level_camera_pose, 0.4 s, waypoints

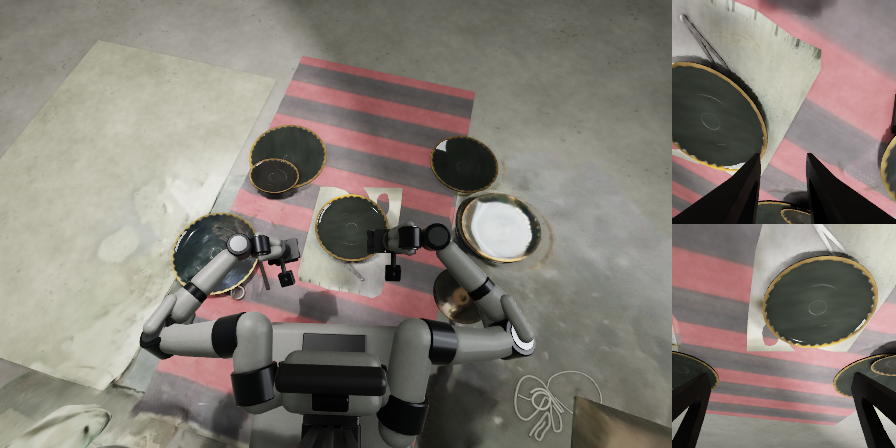R 160 1022 416, 2 95 30, -100 1 2, 89. L -143 1142 418, 23 96 15, -95 26 -17, 28. Camera 1389, 0 90 43, 100 0 0
R540755354502595530400501502089 L464786355523596515405526483028

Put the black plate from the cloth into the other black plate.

L476809362548578539429561465028
